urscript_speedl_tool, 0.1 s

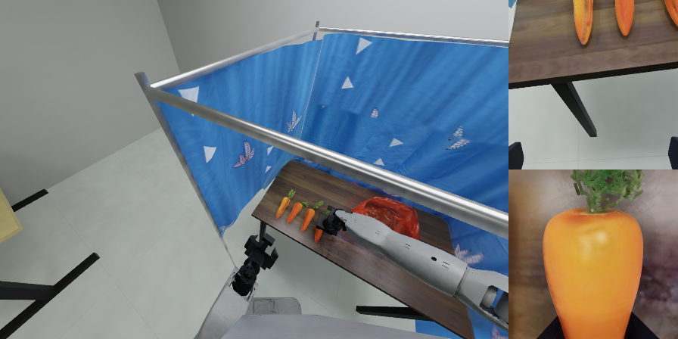R 367 841 312, -6 98 18, 87 14 -48, 34. L 51 736 202, 39 61 69, 81 12 -57, 89. Base. Camera 864, 0 75 66, 100 0 0

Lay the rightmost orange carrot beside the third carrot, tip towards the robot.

speedl(in_tool([0.007, 0.001, 0.001, 0.00, 0.03, 0.02]), a=5) # right
rq_move(222) # right
speedl(in_tool([0.000, 0.000, 0.000, 0.00, 0.00, 0.00]), a=5) # left
rq_move(2) # left
set_base([0.000, 0.000, 0.00])
